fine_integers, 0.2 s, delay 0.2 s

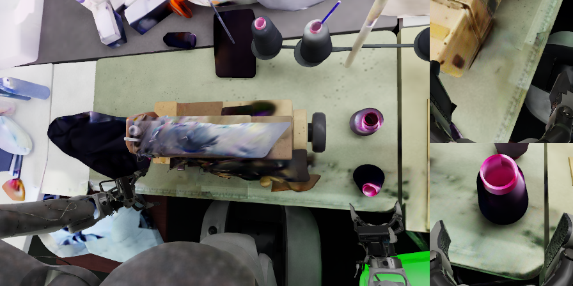R 185 -397 62, 95 11 -28, 17 -97 19, 110. L 200 269 126, 35 -77 -54, -91 -41 -1, 108. Camera 305 -196 947, 5 30 -95, 2 -95 -30
18545,-39709,6185,24428,3952,18552,11015,20006,26861,12642,19941,-12962,10940,10810

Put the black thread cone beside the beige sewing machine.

21332,-39268,5270,24451,4047,18574,10894,19936,26877,12562,19979,-12959,10907,10842
